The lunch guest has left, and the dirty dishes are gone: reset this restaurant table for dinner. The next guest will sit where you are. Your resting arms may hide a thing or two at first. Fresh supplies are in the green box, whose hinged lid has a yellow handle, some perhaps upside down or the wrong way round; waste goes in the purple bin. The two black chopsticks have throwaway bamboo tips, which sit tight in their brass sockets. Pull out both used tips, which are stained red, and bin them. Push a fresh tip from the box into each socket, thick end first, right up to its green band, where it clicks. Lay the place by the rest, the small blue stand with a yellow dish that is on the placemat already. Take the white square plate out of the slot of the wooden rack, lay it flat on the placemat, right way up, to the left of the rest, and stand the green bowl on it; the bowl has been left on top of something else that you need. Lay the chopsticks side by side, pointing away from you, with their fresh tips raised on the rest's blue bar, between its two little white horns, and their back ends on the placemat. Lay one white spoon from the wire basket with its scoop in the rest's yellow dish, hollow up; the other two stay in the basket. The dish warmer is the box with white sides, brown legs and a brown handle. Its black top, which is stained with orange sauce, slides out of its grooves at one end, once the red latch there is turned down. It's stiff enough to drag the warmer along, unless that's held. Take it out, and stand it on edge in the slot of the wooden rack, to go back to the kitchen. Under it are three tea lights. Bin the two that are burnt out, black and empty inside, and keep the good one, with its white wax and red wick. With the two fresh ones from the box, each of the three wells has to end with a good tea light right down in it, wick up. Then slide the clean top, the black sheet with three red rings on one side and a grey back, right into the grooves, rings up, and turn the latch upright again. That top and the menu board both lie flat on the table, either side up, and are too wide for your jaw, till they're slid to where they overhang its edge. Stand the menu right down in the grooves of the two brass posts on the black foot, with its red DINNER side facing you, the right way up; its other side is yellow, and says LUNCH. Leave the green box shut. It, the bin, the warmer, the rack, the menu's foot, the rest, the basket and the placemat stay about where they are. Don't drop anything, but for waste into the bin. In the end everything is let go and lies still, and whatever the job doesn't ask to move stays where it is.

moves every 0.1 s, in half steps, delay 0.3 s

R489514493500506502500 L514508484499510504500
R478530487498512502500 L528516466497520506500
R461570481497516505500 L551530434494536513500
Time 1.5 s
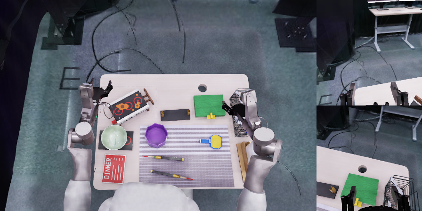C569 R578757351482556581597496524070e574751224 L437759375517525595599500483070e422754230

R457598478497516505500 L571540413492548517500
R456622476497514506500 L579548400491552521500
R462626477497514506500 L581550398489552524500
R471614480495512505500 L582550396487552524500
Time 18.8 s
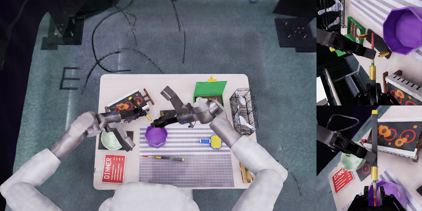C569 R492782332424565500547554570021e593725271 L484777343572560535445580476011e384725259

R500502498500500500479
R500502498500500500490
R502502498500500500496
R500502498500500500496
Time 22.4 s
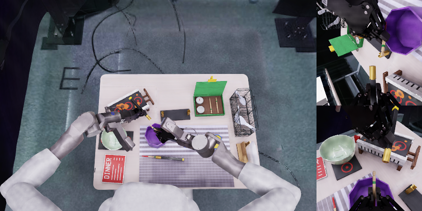C569 R495795326429557541549500587005e602728253 L484777343572560535446580475011e384725259

R495518497
R495512495
R495506493
R495502495
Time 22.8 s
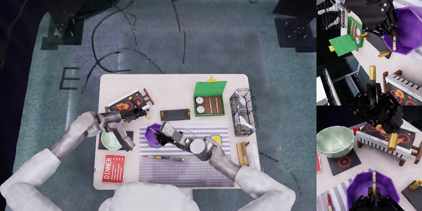C569 R496799327429557541550499587005e600731252 L484777343572560535446580475011e384725259

R495502495
R495502495
R495502495
R497502494
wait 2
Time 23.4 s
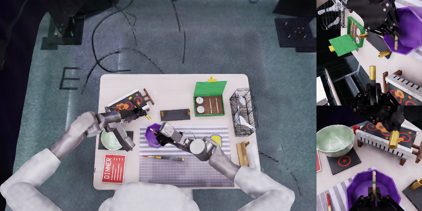C569 R495800326429557541550500587005e600731251 L484777343572560535446580475011e384725259

hold
R498500500500500500520
R498500500500500500520
R500500500500500500516
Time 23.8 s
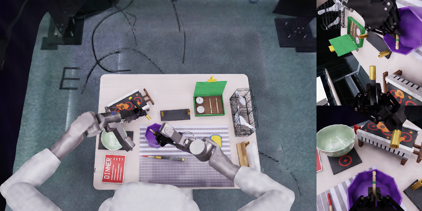C569 R495800326429558541550500587005e600731251 L484777343572560535446580475011e384725259

hold
hold
hold
hold
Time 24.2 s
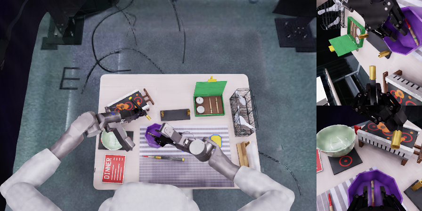C569 R495800326429557540550500587024e600731251 L484777343572560535446580475011e384725259

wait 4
R500478500
R500456500
R538456527492512497500
R580468552483524490500
R609488570478532485500
R611498571476534485500
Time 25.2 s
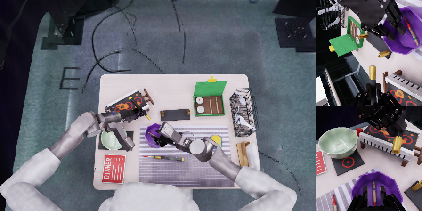C569 R497795325430560539552504586024e602729251 L484777343572560535446580475011e384725259

R619508572478536485500
R619508574480536485500e495504505
R619510574480538485500e487512508
R611510569480540489500
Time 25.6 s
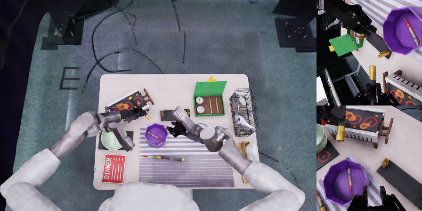C569 R519796338447574541571511570024e605725252 L484777343572560535446580475011e384725259

R610512567482542486500
R613508573484542486500
R609506572486542488500
R611506571488542486500
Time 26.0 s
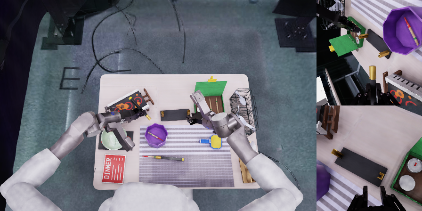C569 R544800351469586541589511545024e602727255 L484777343572560535446580475011e384725259

R593506562490536489500
R576504554493532491500
R554502537495522493500
R532498528497514496500
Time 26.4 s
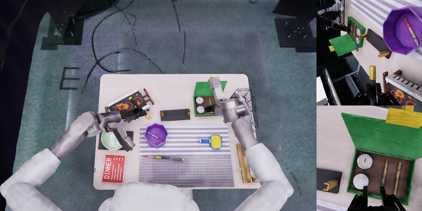C569 R567803363489592538598504518024e597728262 L484777343572560535446580475011e384725259

R521498519500510498500e500484518
R514496514500506500500e504482516
R511496507
R507496505
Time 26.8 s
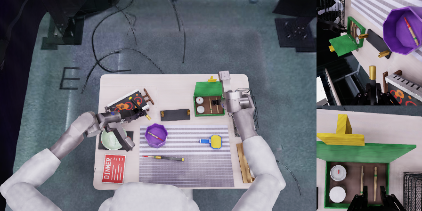C569 R575804368497593536600501505024e593728267 L484777343572560535446580475011e384725259

hold
hold
hold
hold
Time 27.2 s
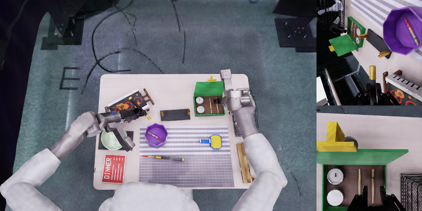C569 R576804369498593536600500505024e593726269 L484777343572560535446580475011e384725259

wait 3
R500506500
R500512500
R498512500
R494512499500500500490
R494512501500500500490
R496516499500500500493e505490505
R498516498e505488507
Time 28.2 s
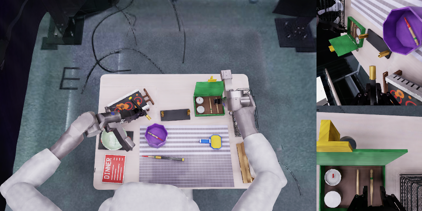C569 R577805369498593536600500504021e593726269 L484777343572560535446580475011e384725259

R506512499
R504510501
R500512500
R496514501
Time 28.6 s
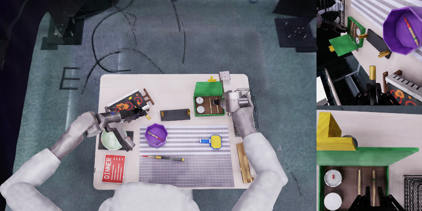C569 R576808369498593536600500504014e593725270 L484777343572560535446580475011e384725259

R494510501
R496510501
R496512501
R496510499
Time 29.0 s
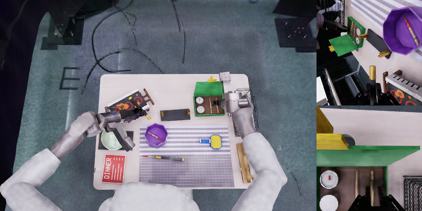C569 R577811369499593536600500504014e593725270 L484777343572560535446580475011e384725259

R496510499e501492506
R496514499e501492508
R504508499
R502508502
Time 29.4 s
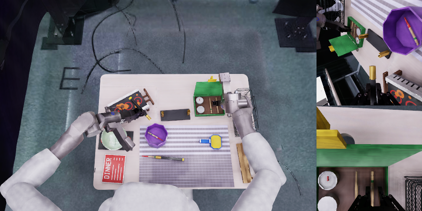C569 R575813369497593536600501504014e592725271 L484777343572560535446580475011e384725259

R500512502
R498510500
R496508499
R500500500
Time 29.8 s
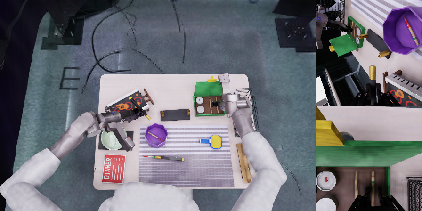C569 R577815369498593536600500504014e592725272 L484777343572560535446580475011e384725259

hold
hold
hold
hold
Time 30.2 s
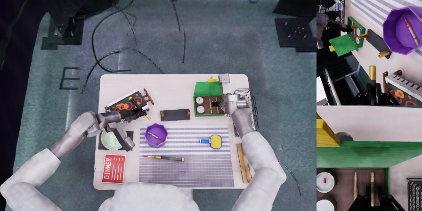C569 R577815370498593536600500504014e592725272 L484777343572560535446580475011e384725259

R500504500500500500486
R500506500500500500486
R500504500500500500494
hold
hold
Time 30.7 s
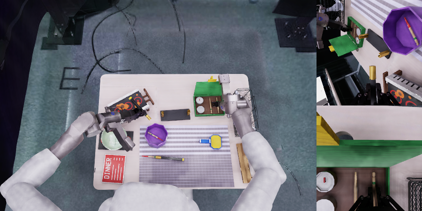C569 R577815370498593536600500504005e592725272 L484777343572560535446580475011e384725259

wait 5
R498480498
R496458499
R463440483499490508496
R434436463496480515496
R407448444495470521496
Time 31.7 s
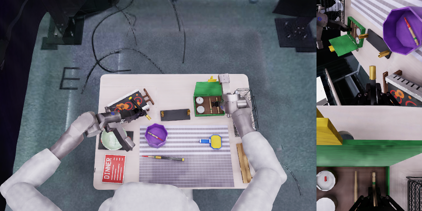C569 R576812369498594535600500505005e594724271 L484777343572560535445580475011e384725259

R394460436495466525496
R389470429496466527496
R389472429496466527496
R391472428496464529496
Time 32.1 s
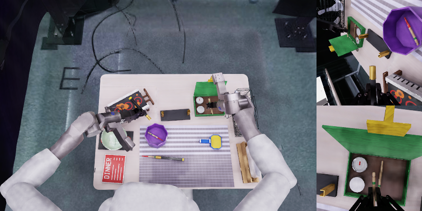C569 R555800358475592529595517526005e600721266 L484777343572560535445580475011e384725259

R391472430498464529496e515482494
R394470432502468528496
R392466434504468528496
R391468430504468530496
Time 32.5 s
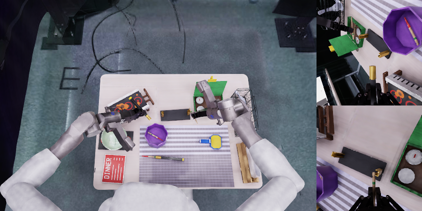C569 R532794343450585518580537548005e603719264 L484777343572560535445580475011e384725259

R391472428502468530496
R401476439502472526496
R409476452503476524496
R435482481502486514496
